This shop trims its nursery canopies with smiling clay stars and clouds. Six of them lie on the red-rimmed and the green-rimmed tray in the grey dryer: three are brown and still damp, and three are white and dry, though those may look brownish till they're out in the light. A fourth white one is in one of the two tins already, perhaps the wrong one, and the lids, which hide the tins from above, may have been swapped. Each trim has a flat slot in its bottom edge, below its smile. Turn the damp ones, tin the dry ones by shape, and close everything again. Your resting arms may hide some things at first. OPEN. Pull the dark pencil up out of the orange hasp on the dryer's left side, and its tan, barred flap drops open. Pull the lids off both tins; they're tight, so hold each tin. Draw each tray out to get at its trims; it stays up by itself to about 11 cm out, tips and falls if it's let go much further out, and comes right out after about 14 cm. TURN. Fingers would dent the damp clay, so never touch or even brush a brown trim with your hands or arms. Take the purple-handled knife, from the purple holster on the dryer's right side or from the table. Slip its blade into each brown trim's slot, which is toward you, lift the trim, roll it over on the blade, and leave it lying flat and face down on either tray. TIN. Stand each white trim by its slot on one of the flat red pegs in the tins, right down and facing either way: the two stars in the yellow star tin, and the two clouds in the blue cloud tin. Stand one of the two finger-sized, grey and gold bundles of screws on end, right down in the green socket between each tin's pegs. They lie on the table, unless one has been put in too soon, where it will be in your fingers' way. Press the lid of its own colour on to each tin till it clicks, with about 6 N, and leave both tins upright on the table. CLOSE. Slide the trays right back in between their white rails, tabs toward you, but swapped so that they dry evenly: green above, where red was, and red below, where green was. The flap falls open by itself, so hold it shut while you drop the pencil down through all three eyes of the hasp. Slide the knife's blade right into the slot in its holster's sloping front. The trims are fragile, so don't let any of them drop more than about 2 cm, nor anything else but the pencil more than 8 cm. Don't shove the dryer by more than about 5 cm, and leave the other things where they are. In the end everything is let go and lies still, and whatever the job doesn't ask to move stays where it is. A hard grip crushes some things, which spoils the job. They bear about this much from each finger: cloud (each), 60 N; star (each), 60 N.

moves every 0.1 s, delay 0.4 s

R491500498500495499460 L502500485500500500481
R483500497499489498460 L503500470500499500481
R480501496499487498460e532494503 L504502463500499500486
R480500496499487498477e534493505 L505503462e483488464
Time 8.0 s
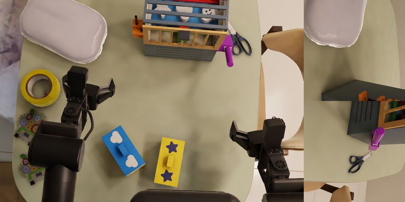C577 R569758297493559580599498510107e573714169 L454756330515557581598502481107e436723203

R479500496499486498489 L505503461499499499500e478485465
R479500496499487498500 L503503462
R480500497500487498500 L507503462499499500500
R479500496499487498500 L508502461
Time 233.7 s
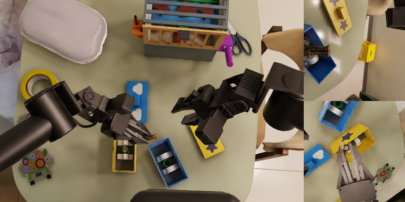C577 R514733293440580491433456560034e617672251 L494754280575552460469474409016e396693245

R500501499500496498500 L511494509500502496490
R500501499500497498500 L508495507500501497490
R500501499500497498500 L507496506500501497490
R500501499500497498500 L506497506500501497490
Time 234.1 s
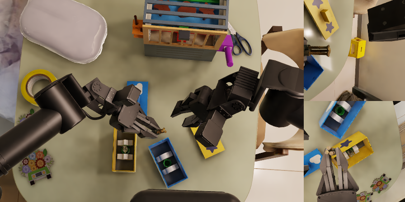C577 R514733291444582487426458553034e615673252 L500752283577546456463475410016e402697248

R500501500501497499500 L506497506500501497490
R500501499501498499500 L506496506500501497490
L504496505
L502497504
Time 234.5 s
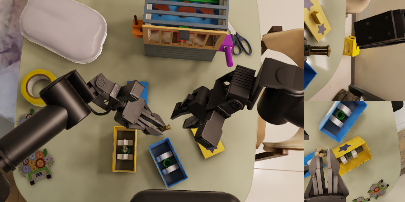C577 R514733290447583484423460549034e614673253 L504751285578542454460477411016e406699250

L500498503
L499499502
L499499502
L499499502
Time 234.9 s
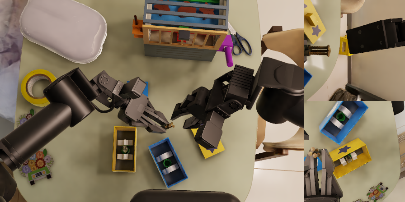C577 R514733289448584484422460547034e613673254 L506750286579539453459478412016e408700251

hold
hold
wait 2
R493509498500499500500
R487518497501499500500
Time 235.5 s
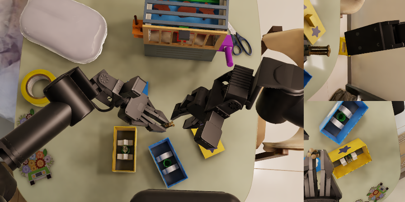C577 R514733289448584484421460547034e613673254 L506750287579539453459478412016e409700252

R490516497
R493514497
R493514498
R494512497
R498506499500500500466
R500502501500500500466
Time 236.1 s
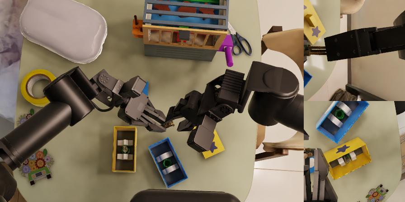C577 R510738289448584484421460546034e611675256 L506750287579539453459478412016e409699252

R500501500500500500478
R500501500500501500486
R500501500499501500487
R500501500499500500487
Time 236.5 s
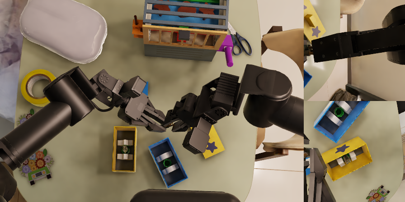C577 R508741288448584484421460546019e609677256 L506750287579539453459478412016e409699252

L500500499500501500521
L500500499500501500521
L501500500500500500518
L500501500500500500506
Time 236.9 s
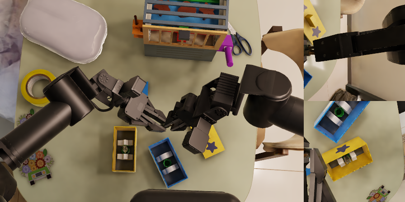C577 R508741288448584484421460546015e609677256 L505750287579539453459478412016e409699252

hold
hold
hold
hold
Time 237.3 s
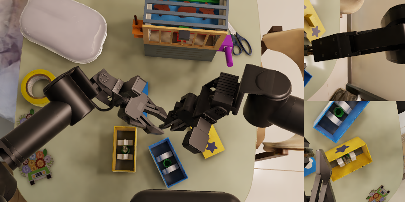C577 R508741288448584484421460546015e609677256 L506749287579539453458478412035e409699252

L496498502
L493497504
L491496506
L492496506
L493496506
L493496506
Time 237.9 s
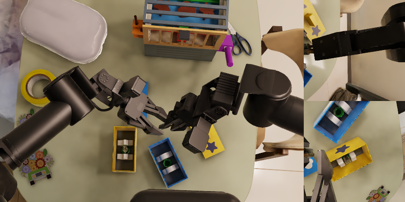C577 R508741288449584484421460546015e609677256 L505749287579539452458478412036e409699252

L493496506
L495496504
L497497503
L498498502
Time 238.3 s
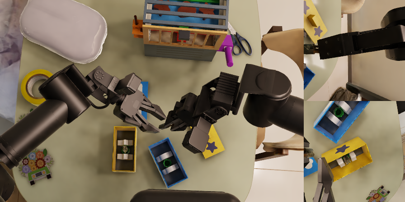C577 R508741288449584484421460546015e609677256 L502748289579539452458478412036e408698252

L499499501
hold
hold
hold
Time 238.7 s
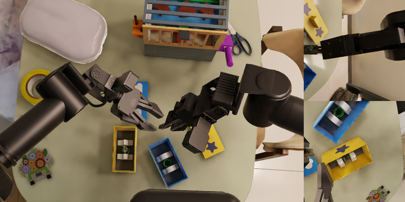C577 R508741288449584484421460546015e609677256 L501747290579539453458478412036e407698252

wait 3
R502505491496507498490 L494496504
R503509483492513495490 L489493507
R503512475490514494490 L491496507
R503512475491514494490 L497499503
R503512475491514494490
R503511475490515495490
R503511475490515495490
R503512476490514494490
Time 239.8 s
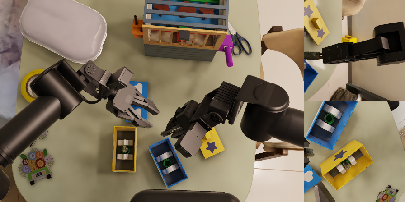C577 R509745283452586484428471564015e611679253 L498746292579539453458478412036e406697252

R501512477491514495490
R500513478491515495490
R499520483494509497490
R496523491498503499490
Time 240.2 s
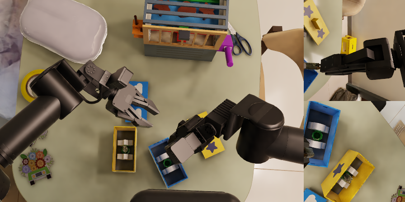C577 R511751273456588482443488581015e612682250 L498746292579539453458478412036e406697252

R498524496
R498517497e496512494
R499514499e497510494
R499512499
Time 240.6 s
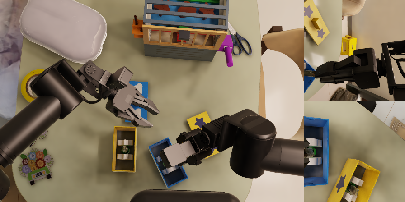C577 R512757267458589481456499590015e610687248 L498746292579539453458478412036e406697252

R500510501
R500509500
R499508500
R500508500
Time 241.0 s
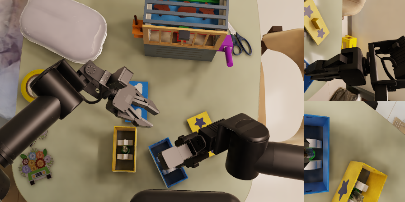C577 R511764266459589480456500590015e608690246 L498746292579539453458478412036e406697252

R500508500
R500507500
R499503500
hold
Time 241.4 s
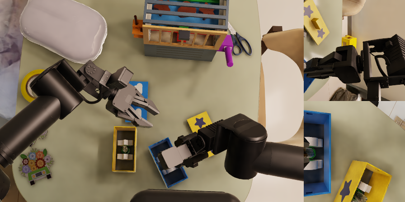C577 R511768266459589480457500590015e608692246 L498746292579539453458478412036e406697252

hold
hold
hold
R500504500
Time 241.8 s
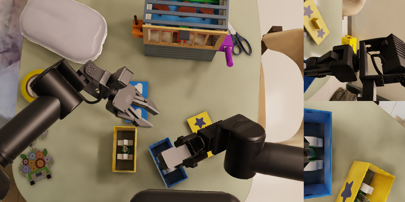C577 R511770266459589480457500590015e607692246 L498746292579539453458478412036e406697252

R499509500499501501490
R501508499
R502504500
R501501500502500496490
R501501500504500492490
R496499497505499490490
R494499497505500489490
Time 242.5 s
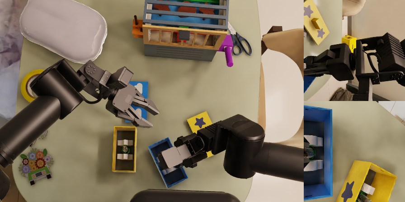C577 R511772266458588480457500590015e607693246 L498746292579539453458478412036e406697252

R495499498503500493490
R495500498504499493490
R495501498505499490490
R493500496504499492490
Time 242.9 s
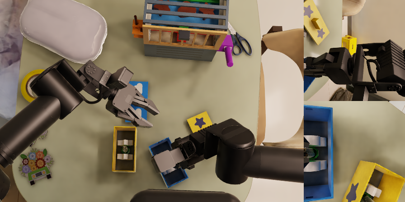C577 R511773266468594485458500591015e603694249 L498746292579539453458478412036e406697252

R495498498502499497490
R499498499
hold
hold
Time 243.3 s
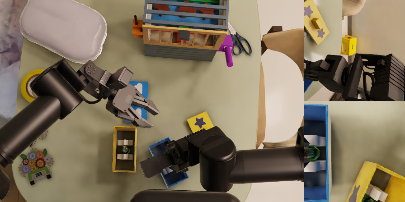C577 R509773265480598491458500591015e595695254 L498746292579539453458478412036e406697252

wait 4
R499503500500500499490
R499507500501499497490
R499507499501499497490
R499507500
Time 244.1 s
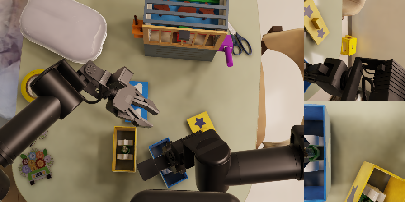C577 R509773265482598492457500590015e593695255 L498746292579539453458478412036e406697252

R500508500
R500508500
R501505500500500499514
R500502500500500499513
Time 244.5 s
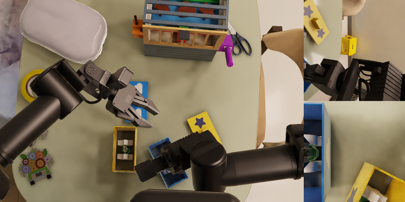C577 R508775264485599492456500590015e591695256 L498746292579539453458478412036e406697252

R500501500500501500510
R501501502
R501501502
hold
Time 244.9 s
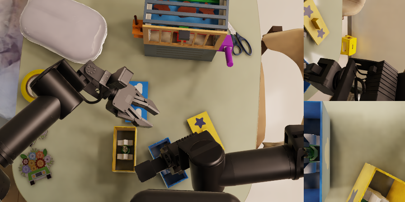C577 R508777264485599492456500590019e590696256 L498746292579539453458478412036e406697252

hold
hold
hold
hold
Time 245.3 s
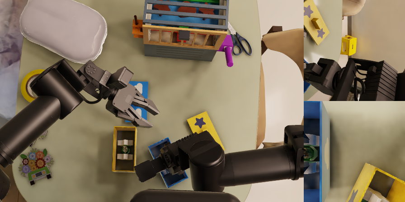C577 R508777264485599492457500590025e590696256 L498746292579539453458478412036e405696252

hold
R500485500 L491500503501494501500
R500470500 L483499505502487503500
R498470501 L481500504502488503500
R503482505 L480500502503488503500
R508489506499499502500 L478500504503484504500
R517496514498500506531 L475500504503484504500
R525502520497500508531 L478500502502487504500
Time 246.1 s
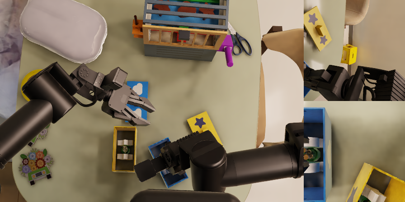C577 R508770264485599492457501590025e591694257 L495745293583542462468479407036e400694249

R530507521497502507521 L481500502502489503500
R530507522497502507506 L482500503502489503500
R530508522496501508500 L482500503502488503500
R532508524496502508500 L482500502502488503500
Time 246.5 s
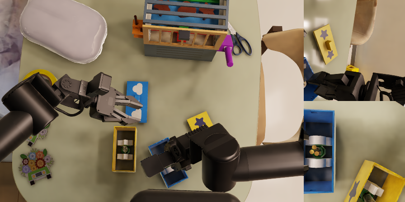C577 R512767267479597490456500590042e598691255 L487744296586547482489483402036e391689241

R521505515498502505500 L487501500501493502500
R521505515498501505500 L488501500501493502500
R522506516496500508500 L486499503503490502500
R532509523496502506500 L483500502503489503500
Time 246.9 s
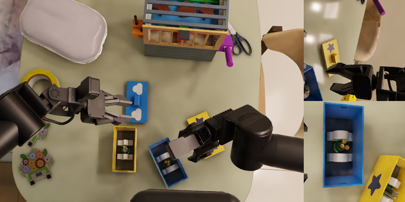C577 R523769276468593484456500590056e610687248 L481744298586550498506486401036e385683235

R521506515498501504500 L488501500501493502500
R516504511499501503500 L495500499
R514504509498500504500
R516504511498500504500
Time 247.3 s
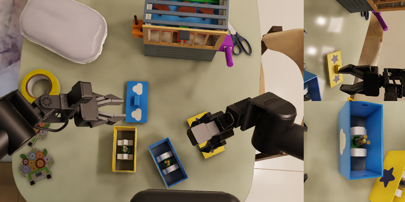C577 R532772282458589481457500590056e615685244 L476744299584553511519490402036e381678232

R513504509498500503500
R509503506499500502500
R506502505499500502500
R505501504
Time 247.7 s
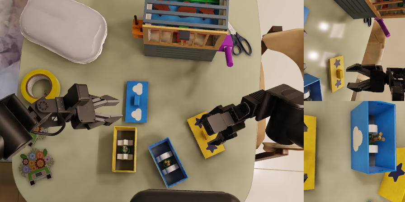C577 R538773287453586479457499591056e615684244 L474744299583554514523490403036e380676230

R505501504499500502500
R505501504
R506502504499500502500
R502501502e498505498
